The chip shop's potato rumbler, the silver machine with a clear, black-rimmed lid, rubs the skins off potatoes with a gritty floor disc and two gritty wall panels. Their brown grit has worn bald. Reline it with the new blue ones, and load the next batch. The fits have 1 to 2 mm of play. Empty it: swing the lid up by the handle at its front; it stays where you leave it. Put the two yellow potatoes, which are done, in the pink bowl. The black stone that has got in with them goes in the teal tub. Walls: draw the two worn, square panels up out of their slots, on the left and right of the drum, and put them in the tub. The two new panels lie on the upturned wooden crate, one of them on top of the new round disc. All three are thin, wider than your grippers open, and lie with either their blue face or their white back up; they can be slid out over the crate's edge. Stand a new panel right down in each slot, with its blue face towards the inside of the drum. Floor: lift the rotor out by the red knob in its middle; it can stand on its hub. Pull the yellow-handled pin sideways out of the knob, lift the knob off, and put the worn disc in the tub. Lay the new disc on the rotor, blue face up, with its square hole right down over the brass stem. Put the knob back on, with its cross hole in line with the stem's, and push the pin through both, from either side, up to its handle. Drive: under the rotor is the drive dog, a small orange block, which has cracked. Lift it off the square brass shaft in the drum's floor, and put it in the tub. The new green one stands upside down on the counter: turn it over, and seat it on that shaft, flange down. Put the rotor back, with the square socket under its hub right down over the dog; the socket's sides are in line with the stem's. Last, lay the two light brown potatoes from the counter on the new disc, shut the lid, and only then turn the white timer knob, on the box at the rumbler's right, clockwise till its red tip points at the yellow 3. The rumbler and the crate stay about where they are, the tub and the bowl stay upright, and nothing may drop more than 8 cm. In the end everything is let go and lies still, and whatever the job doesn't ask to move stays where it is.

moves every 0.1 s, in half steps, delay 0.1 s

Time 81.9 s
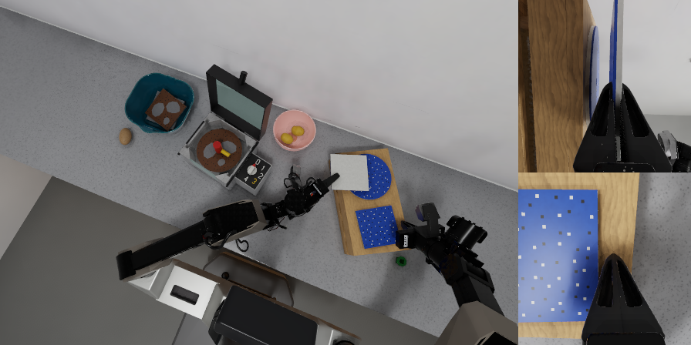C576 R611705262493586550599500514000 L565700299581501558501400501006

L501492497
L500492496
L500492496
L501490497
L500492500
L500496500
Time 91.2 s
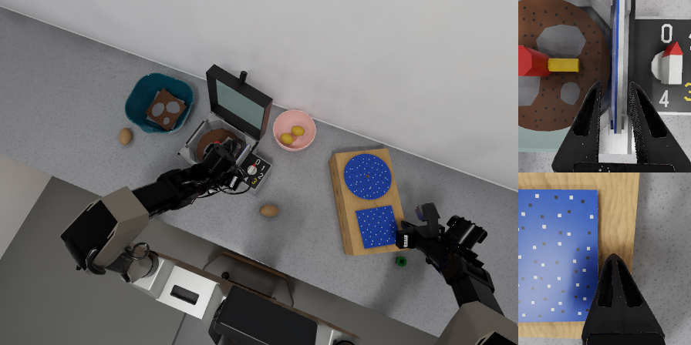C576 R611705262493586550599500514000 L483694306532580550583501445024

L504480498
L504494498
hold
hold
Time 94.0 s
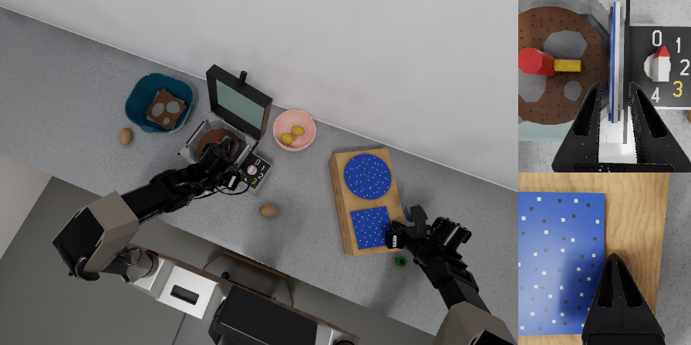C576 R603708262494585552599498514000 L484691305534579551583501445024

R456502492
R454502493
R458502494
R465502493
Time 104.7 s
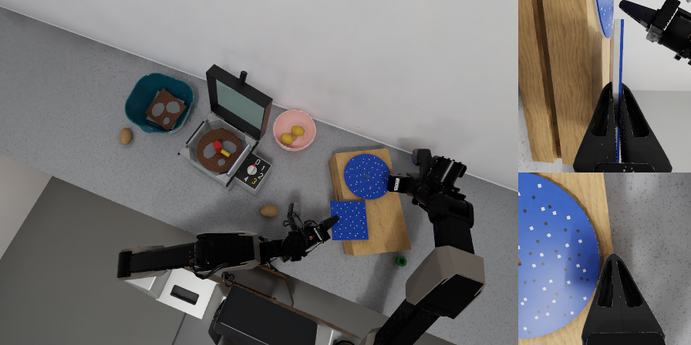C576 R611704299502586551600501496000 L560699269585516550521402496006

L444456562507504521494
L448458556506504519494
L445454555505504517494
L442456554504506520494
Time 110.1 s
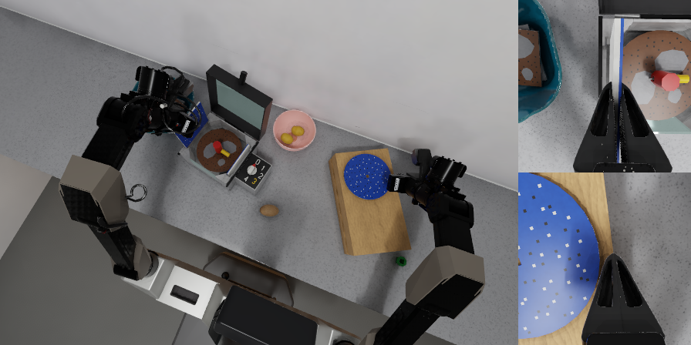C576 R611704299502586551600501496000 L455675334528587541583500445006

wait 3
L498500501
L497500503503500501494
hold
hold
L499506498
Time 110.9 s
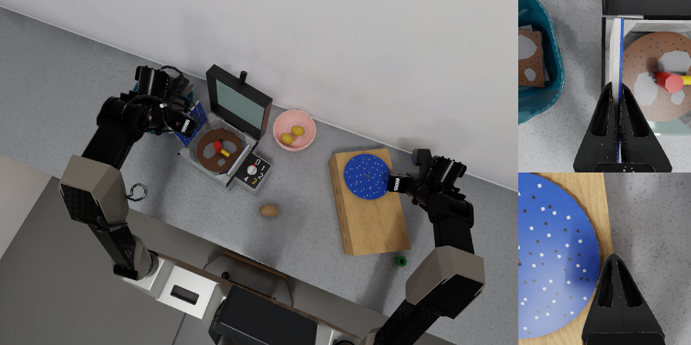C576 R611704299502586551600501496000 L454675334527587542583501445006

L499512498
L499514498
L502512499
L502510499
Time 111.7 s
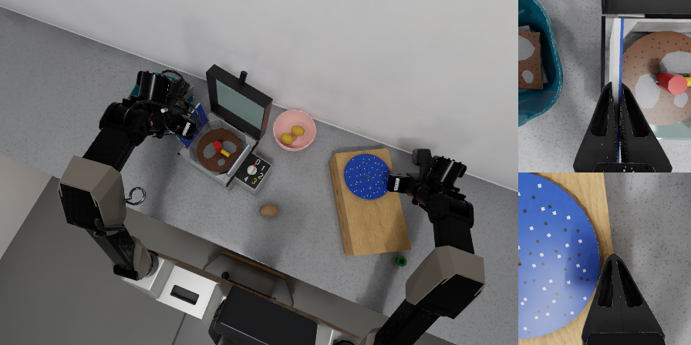C576 R611704299502586551600501496000 L454679334528586543583501445006

L500506500
L500504500
L502504499
L501504497
hold
L500524500
L500544500
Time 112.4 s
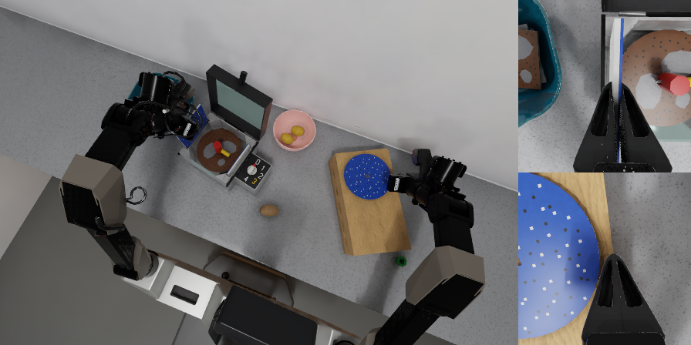C576 R611704299502586551600501496000 L454681334527586543583501445006

L499556498
L499558498
L499558498
L499558498
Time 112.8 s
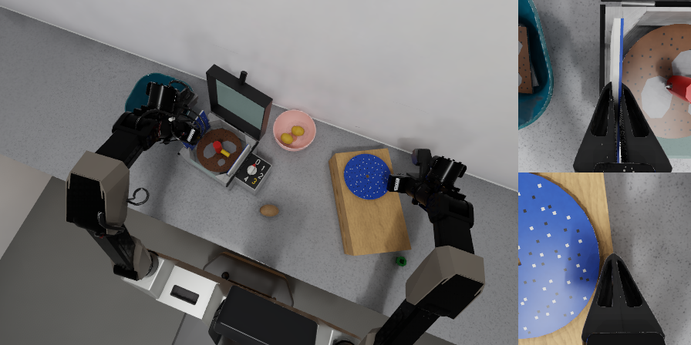C576 R611704299502586551600501496000 L454692334527586543583501445006

L501554497
L501552497
L500530500
L500512500
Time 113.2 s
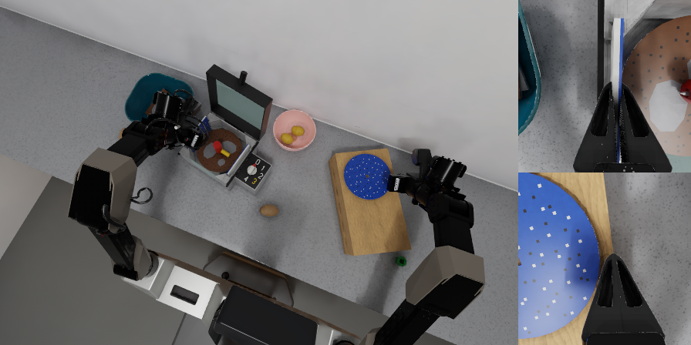C576 R611704299502586551600501496000 L454701334527586542583501445006

L500504500499500498520
L500502500500500500520
L499500498500500500515
hold
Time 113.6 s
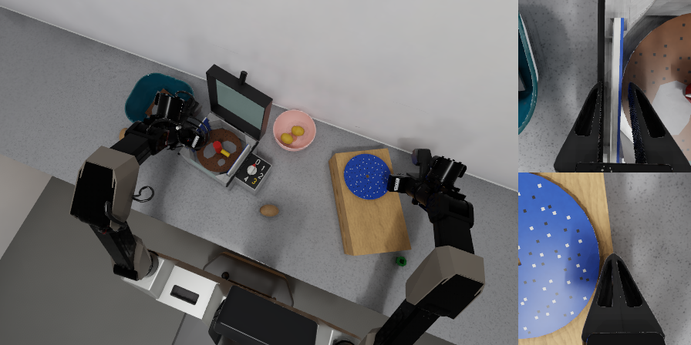C576 R611704299502586551600501496000 L454701334527587542583501445025

hold
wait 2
L498476494
L494450492
L495436493
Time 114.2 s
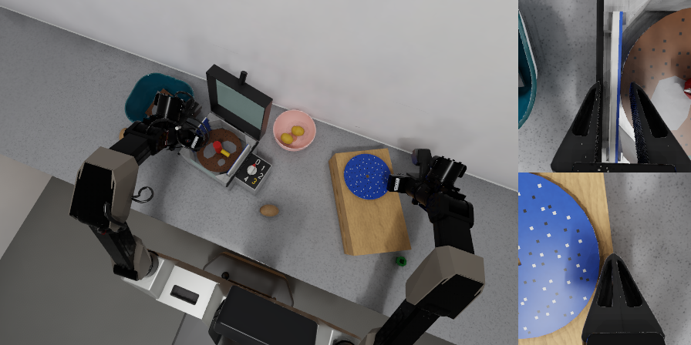C576 R611704299502586551600501496000 L453699333526588540583500445025

L496436495
L497462497
L498484501
L501496502
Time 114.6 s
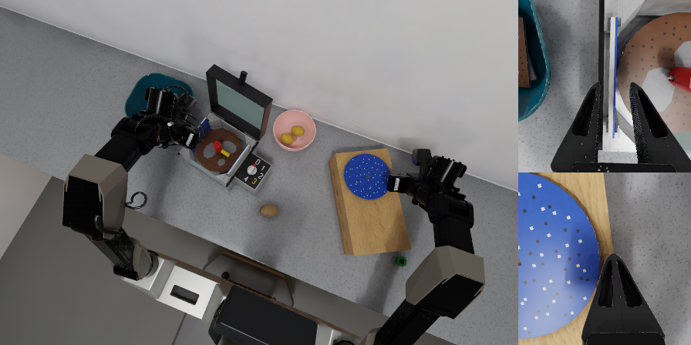C576 R611704299502586551600501496000 L453690332527586543583501445025

hold
hold
R502506499499502498500
R501512497
R499512498
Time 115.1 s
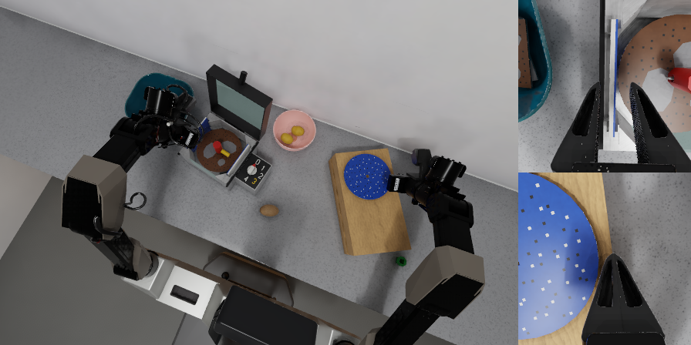C576 R611705298503586551600500495000 L453690332527586543583501445025

R499512498498500501500
R500512500
R500510500
R499514498
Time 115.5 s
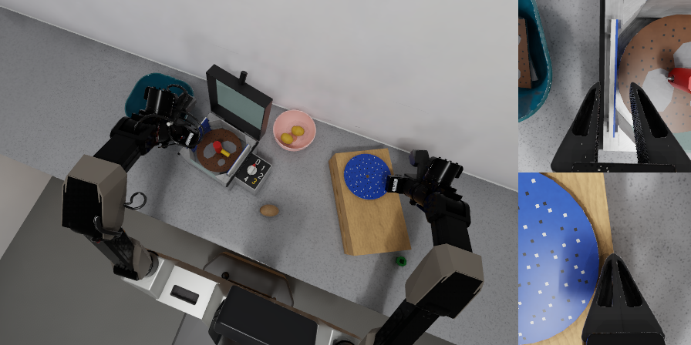C576 R611707298502586551600500495000 L453690332527586543583501445025

R500514500
R500512500
R501514497
R498520496
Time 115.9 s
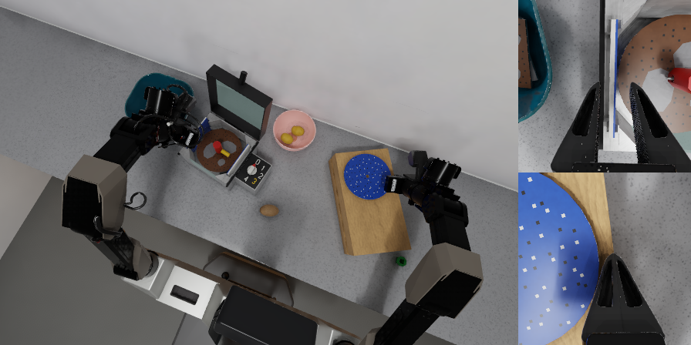C576 R611708299503586552600500495000 L453690332527586543583501445025

R500500500500500500500
R500500500
hold
hold
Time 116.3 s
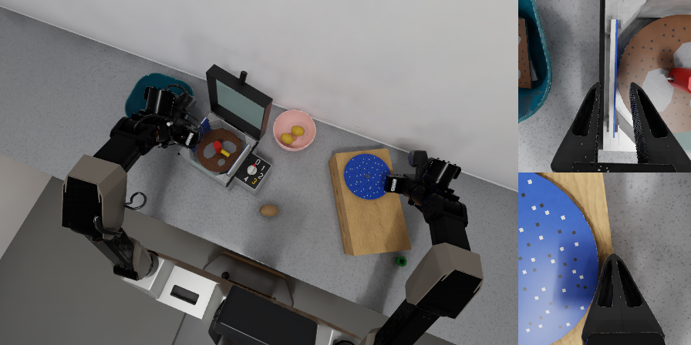C576 R611708299503585552600500495000 L453690332527586543583501445025

R485502500
R468502500
R455502501
R453502502
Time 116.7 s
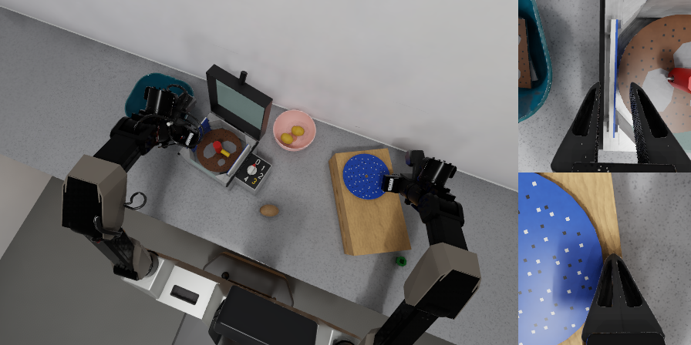C576 R607708299504585552600499494000 L453690332527586543583501445025

R454502500
R454502500
R459500500
R463500500
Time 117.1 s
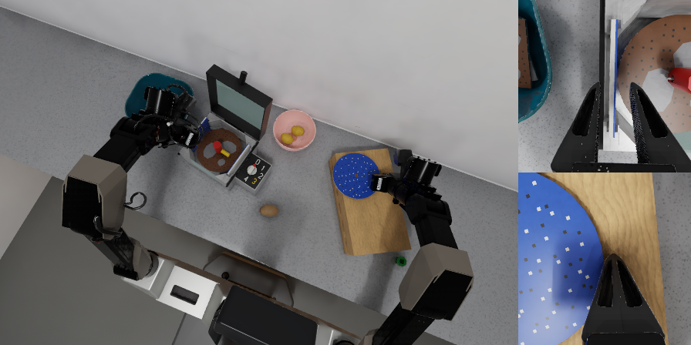C576 R599708300504585552600499494000 L453690332527586543583501445025

R482486499
R496472500
R506456500
R512444504
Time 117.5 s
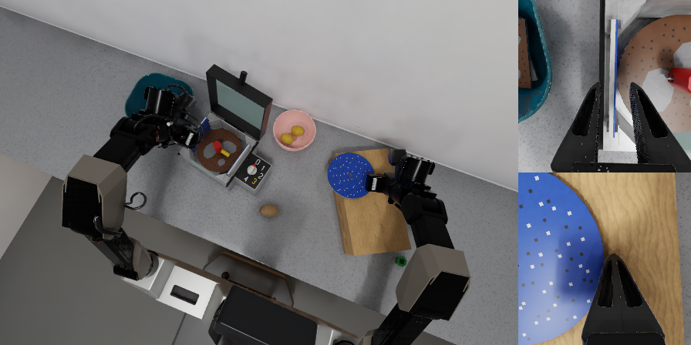C576 R597705299503586550600500495000 L453690332527586543583501445025

R509460505
R506482504
R503496501
hold
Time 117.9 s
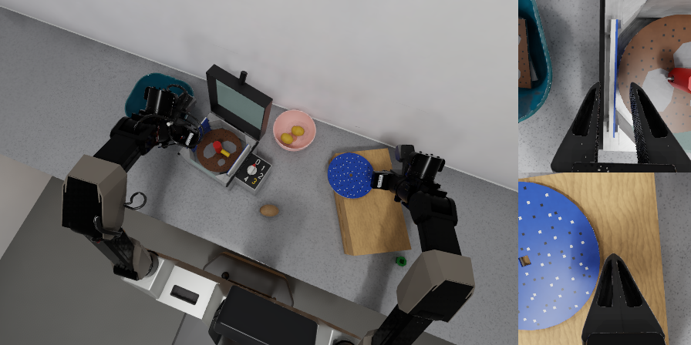C576 R598699300503585552600500495000 L453690332527586543583501445025

hold
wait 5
L518500480505500496514
L537498459510500492514
L545498442510502492508
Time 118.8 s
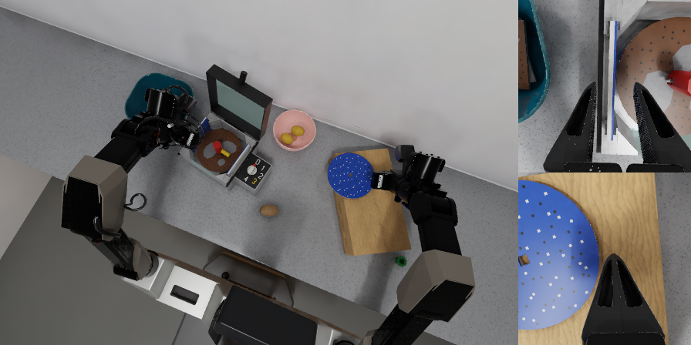C576 R598699300503586552600500495000 L455692330528585544584500446038

L542490450512504493500
L535490459510502494500
L527494467508502494500
L522496474507502495500
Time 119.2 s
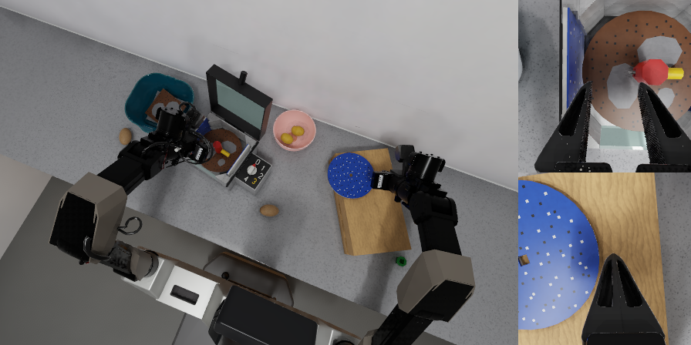C576 R598699300503586552600500495000 L462691322532581550584500445039

L517496478505500496500
L514496481
L513498484504502498500
L514498486506500498500
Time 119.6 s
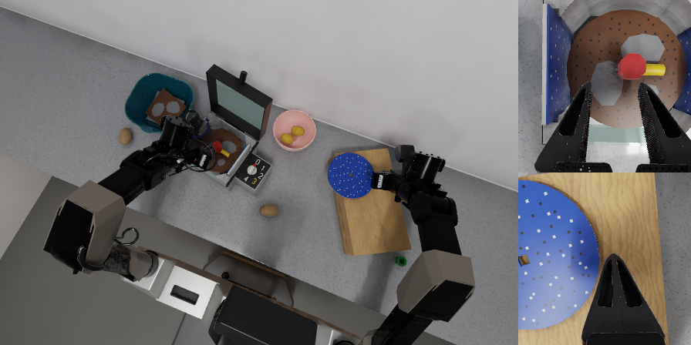C576 R598699300503586552600500495000 L464690319534579552583500445039

L513500484
L513498484503502497500
L508498488
L504498494
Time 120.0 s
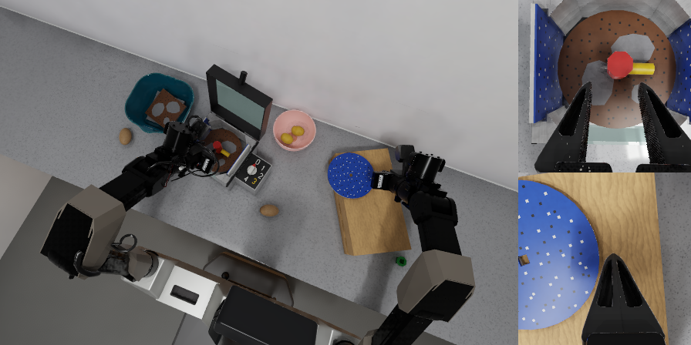C576 R598699300503586552600500495000 L466690317535577553583500445039

hold
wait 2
L507518501
L511538506
L514546512
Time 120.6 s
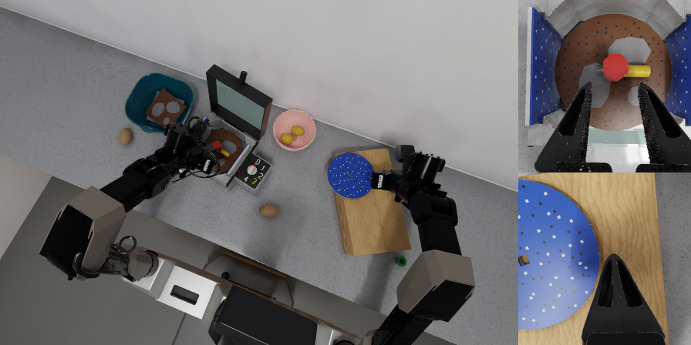C576 R598699300503586552600500495000 L468691318537575555583500445039

L516546517
L516542524
L516542522
L510528513
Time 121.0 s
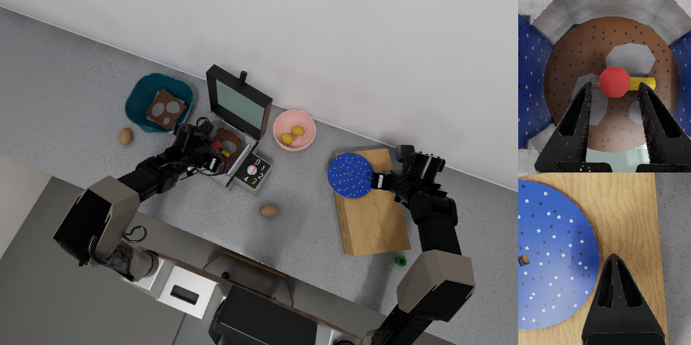C576 R598699300503586552600500495000 L471699321536576554583500445039

L504516505
L502504504500498500460
L502498504502498499460
L501498502502500499475
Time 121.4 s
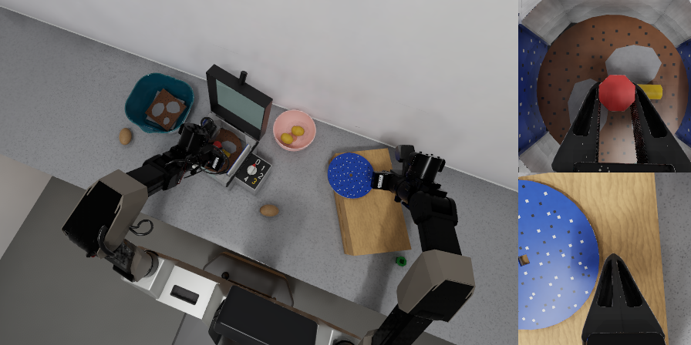C576 R598699300503586552600500495000 L471701322535577553584500445024

L501500502500500500477
L501500502502500499477
L501500502500500500477
L501472502
L500448500
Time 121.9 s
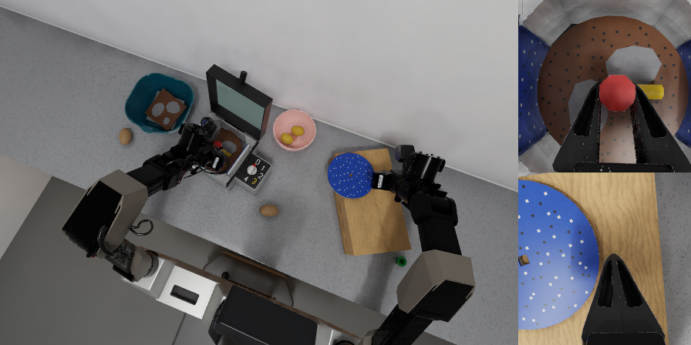C576 R598699300503586552600500495000 L471701322534578552584500445024

L502422504
L503402507507500495490
L504404509510500494490
L504416509510500494490
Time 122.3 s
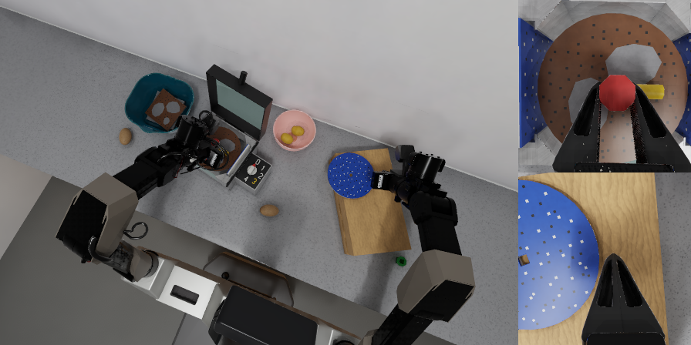C576 R598699300503586552600500495000 L471690321534579551584500445024

L501446508507500497490
L503468507507500497490
L502480506506500498490
L502482506505500496490
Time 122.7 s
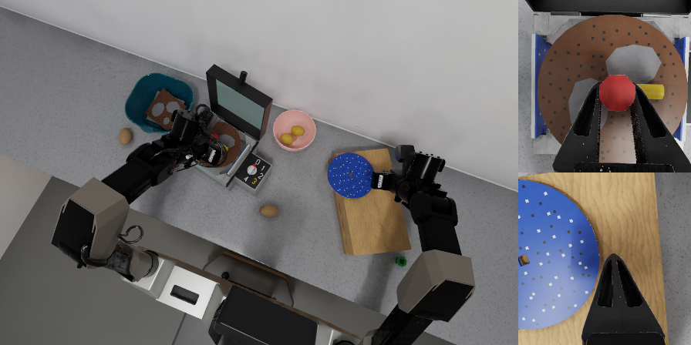C576 R598699300503586552600500495000 L471685321534579551584500445024

L500482506505500496490
L501482508507500497490
L502484506506500498490
L502488504
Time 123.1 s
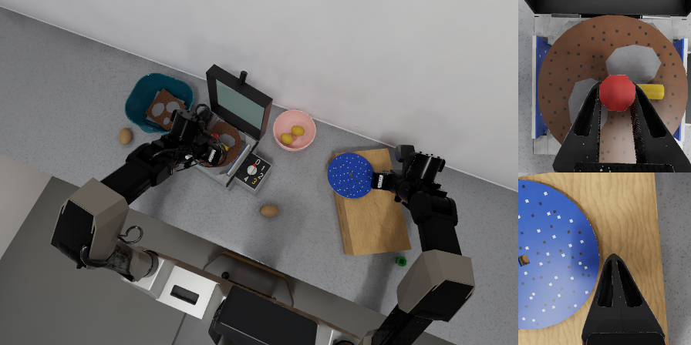C576 R598699300503586552600500495000 L471684322535578552583500445024

L501494502
hold
hold
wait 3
L513476484500508500490
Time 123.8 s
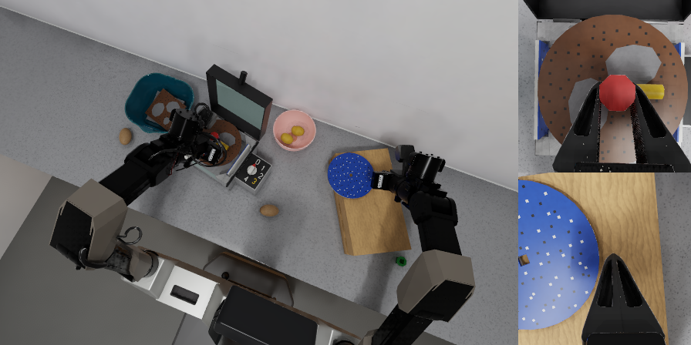C576 R598699300503586552600500495000 L471683322535577553583500445024

L528452464499516498490
L544444456502522495490
L555450449502526495490
L546466455501522497490
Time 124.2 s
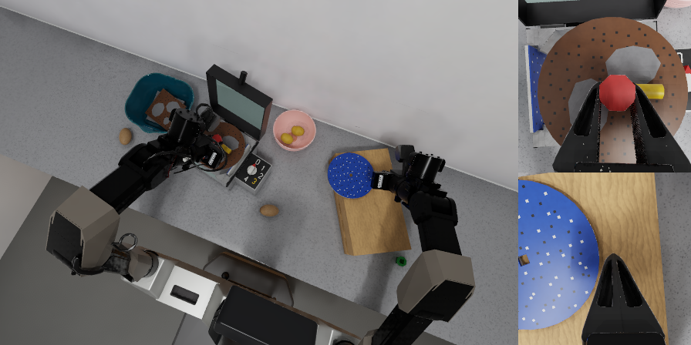C576 R598699300503586552600500495000 L477675315541577548577499436024

L552482452499524498490
L558496446499526498490
L564502441497528499490
L541502459497520499490
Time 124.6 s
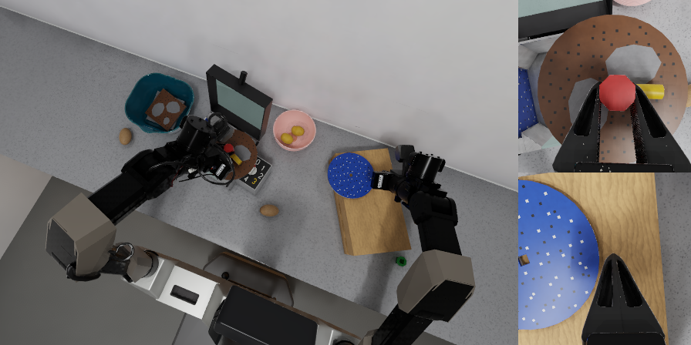C576 R598699300503586552600500495000 L486672306549577542566499425024

L542510461497520499490
L550518453500522500490
L560524442498528501490
L544520456496520502490
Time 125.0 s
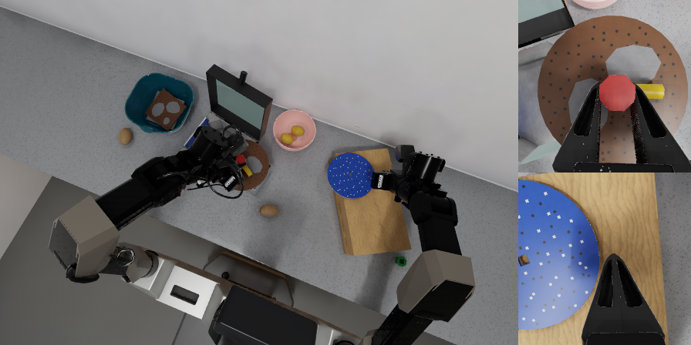C576 R598699300503586552600500495000 L494674299554576534555499416024

L543522458497520499490
L550524453499524498490
L558530441497528499490
L541524457496518502490
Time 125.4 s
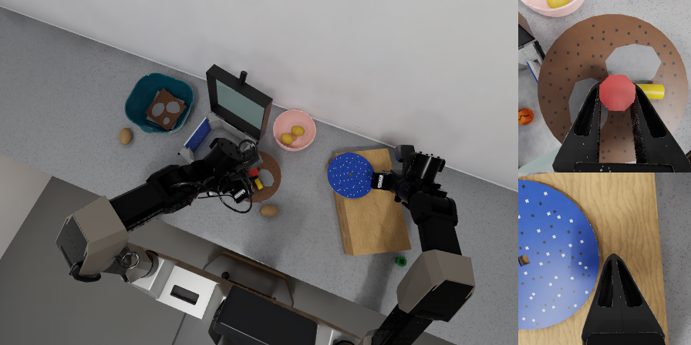C576 R598699300503586552600500495000 L503677291560576527543498410024

L541528457498518501490
L547532452499522498490
L556538442497526499490
L536532457496518502490
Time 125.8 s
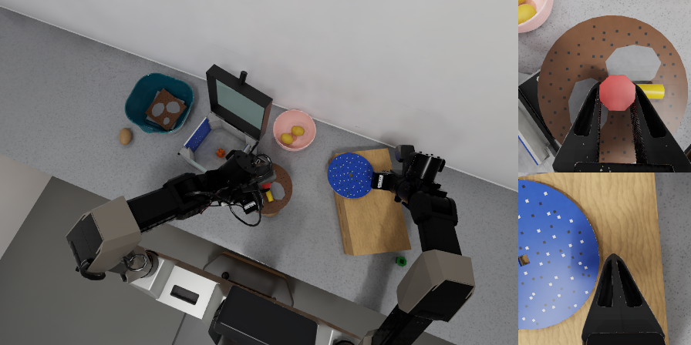C576 R598699300503586552600500495000 L511681283563575519531498405024

L535536459498516501490
L542542456500518500490
L551550446498522501490
L535542459496516502490
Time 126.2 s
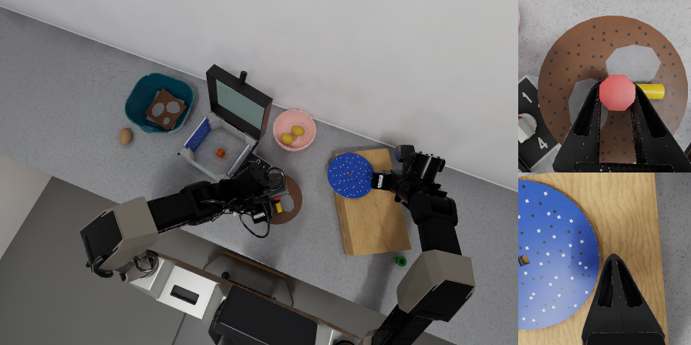C576 R598699300503586552600500495000 L518686277566574512520498402024

L536544461496514502490
L544544460499514503490
L554552452499516503490
L537540463499512503490
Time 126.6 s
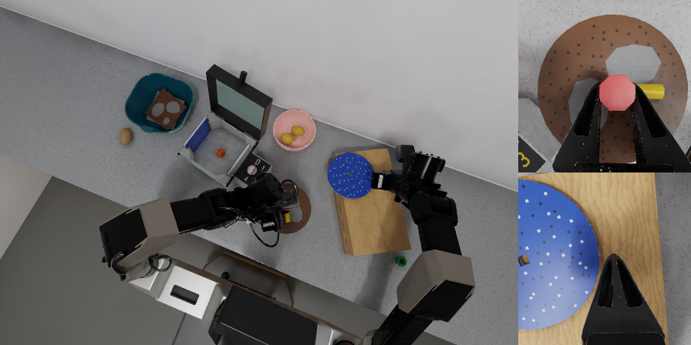C576 R598699300503586552600500495000 L525693271566575507512498401024

L538540467499510503490
L548540465499510503490
L560548456499512503490
L542538465499510503490
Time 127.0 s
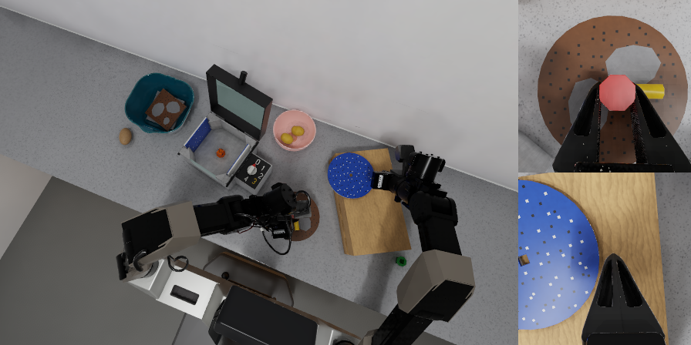C576 R598699300503586552600500495000 L534699266566575503507498400024

L540542466500508504490
L548542465500506506490
L546540464500508506490
L531550465498508505490
